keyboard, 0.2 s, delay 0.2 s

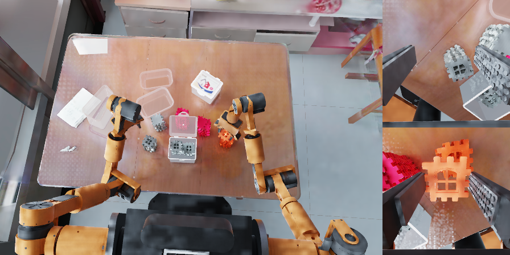R 155 1241 358, 0 100 0, 81 0 -59, 51. L -244 1210 358, 0 100 0, 75 0 66, 67. Camera 1376, 1 95 30, 100 -1 0

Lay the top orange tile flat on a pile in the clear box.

R> a35 s11 e13 x4 L> d20 f14 s6 i1 q6 x1
